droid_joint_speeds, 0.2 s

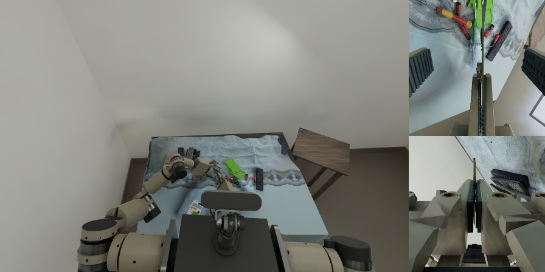R joints 135 -116 13 77 -34 -81 15, 451 -5 188, 90 22 -38, -44 54 -72, 1. L joints -139 -103 139 -91 -33 79 -94, 476 11 178, 21 -69 -70, 44 -57 69, 75. Camera -123 67 1183, 66 2 -75, 5 -100 2

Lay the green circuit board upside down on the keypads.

[-0.06, -0.01, 0.07, 0.01, -0.03, 0.07, 1.10, 1.00, -0.11, 0.00, -0.17, 0.24, -0.31, -0.04, 0.23, 0.00]
